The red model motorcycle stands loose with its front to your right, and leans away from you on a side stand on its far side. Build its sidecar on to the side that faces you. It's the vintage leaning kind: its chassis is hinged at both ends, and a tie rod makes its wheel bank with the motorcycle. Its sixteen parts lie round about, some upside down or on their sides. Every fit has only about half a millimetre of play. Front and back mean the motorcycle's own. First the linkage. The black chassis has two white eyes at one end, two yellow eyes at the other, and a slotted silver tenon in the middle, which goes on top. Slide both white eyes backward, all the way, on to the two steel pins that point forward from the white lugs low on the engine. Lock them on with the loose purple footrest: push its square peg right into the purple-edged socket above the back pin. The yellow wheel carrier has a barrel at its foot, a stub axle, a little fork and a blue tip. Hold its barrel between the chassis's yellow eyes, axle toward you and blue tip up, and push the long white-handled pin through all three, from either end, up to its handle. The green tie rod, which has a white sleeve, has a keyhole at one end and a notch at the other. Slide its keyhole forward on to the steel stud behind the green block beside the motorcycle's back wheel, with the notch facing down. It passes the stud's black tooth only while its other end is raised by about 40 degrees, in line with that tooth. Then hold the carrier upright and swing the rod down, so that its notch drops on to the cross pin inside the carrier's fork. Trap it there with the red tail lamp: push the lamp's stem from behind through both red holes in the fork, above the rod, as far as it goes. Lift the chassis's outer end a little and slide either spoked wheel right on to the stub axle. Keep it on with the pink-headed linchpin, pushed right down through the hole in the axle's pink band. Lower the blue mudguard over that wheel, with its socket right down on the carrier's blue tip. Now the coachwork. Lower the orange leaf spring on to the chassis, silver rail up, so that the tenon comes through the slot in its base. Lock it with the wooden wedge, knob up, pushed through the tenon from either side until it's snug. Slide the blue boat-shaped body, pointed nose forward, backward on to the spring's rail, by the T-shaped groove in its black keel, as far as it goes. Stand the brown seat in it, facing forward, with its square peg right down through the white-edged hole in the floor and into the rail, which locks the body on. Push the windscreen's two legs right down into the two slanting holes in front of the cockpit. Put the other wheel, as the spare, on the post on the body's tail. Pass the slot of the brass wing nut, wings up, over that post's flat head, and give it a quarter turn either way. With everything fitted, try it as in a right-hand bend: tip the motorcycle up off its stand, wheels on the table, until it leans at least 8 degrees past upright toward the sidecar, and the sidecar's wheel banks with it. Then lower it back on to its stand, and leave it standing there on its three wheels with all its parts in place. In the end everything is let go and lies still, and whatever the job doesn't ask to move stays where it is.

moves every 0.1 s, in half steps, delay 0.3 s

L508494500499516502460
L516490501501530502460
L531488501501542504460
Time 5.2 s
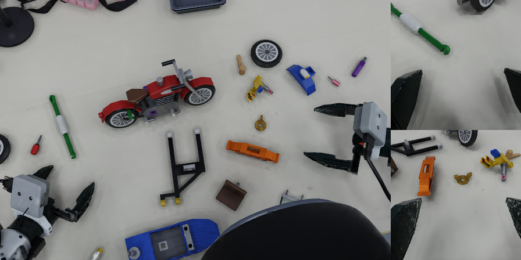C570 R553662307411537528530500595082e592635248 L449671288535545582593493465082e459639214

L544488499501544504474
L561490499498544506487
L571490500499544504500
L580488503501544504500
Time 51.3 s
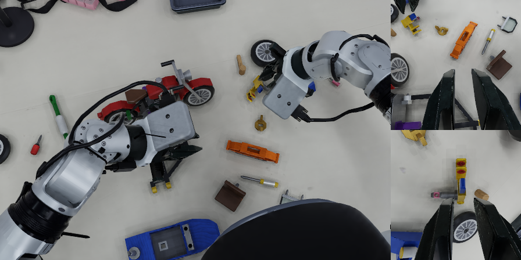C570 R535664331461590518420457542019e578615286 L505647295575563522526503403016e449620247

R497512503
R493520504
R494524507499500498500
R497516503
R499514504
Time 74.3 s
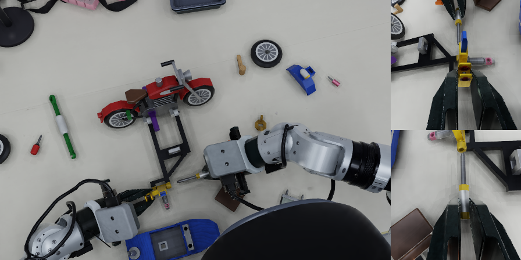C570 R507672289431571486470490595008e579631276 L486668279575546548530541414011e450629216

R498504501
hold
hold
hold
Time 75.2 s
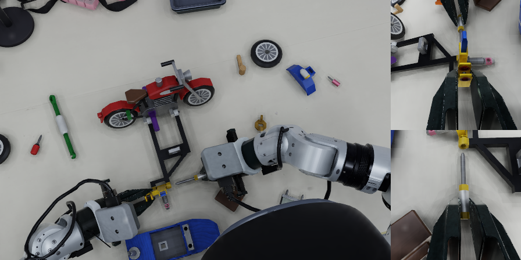C570 R506674289432572486469490595008e578632276 L486668279575546548530541414011e450629216

hold
R494500498
R492500498501500502492
R492500498
R496502501
hold
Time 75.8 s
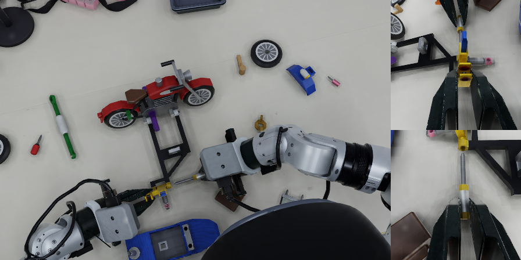C570 R506674288432572486468489594008e578632277 L486668279575546548530541414011e450629216

R498502499
hold
R498500501
R498500501
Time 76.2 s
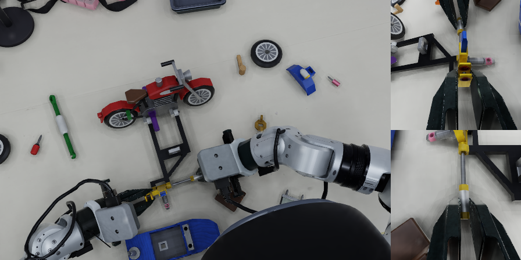C570 R505674288431571486468488594008e577632277 L486668279575546548530541414011e450629216

hold
R496502499
R492502498
R492500498
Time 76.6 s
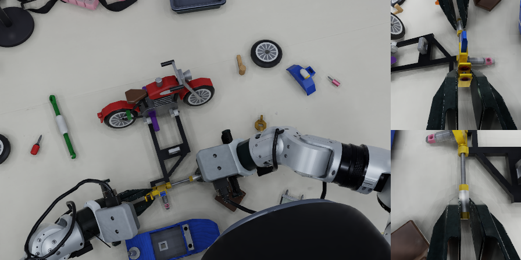C570 R504674288431571486468488594008e577633277 L486668279575546548530541414011e450629216

R492500498
R494500498
R494500498
R496500499
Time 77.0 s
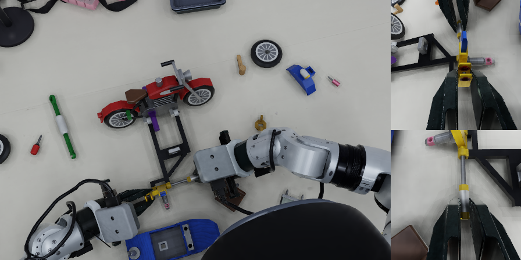C570 R503674288431571486469488594008e576633277 L486668279575546548530541414011e450629216

R494500498
R494500498
R494500498
hold
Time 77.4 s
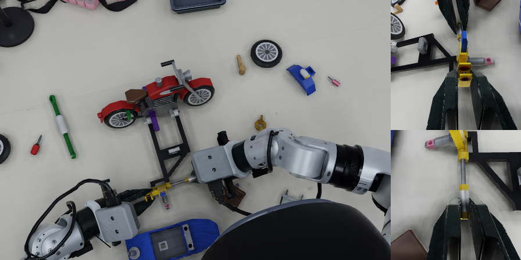C570 R502674288431571486469488594008e575633277 L486668279575546548530541414011e450629216

hold
hold
hold
R492500498
